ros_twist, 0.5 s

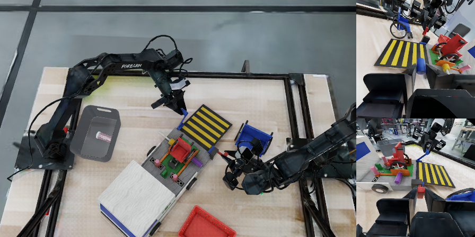R -11 -151 90, 52 69 -50, 79 -61 0, 15. L 156 3 84, -68 -57 -47, -73 57 37, 18. Camera -309 -5 1013, 42 2 -91, 3 -100 -1

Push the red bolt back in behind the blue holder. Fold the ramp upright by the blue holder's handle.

right_twist: {linear: {x: 0.000, y: 0.000, z: 0.000}, angular: {x: 0.00, y: 0.00, z: 0.00}}
right_gripper: {position: 0.000}
left_twist: {linear: {x: -0.035, y: 0.029, z: 0.034}, angular: {x: -0.21, y: -0.27, z: 0.00}}
left_gripper: {position: 0.017}
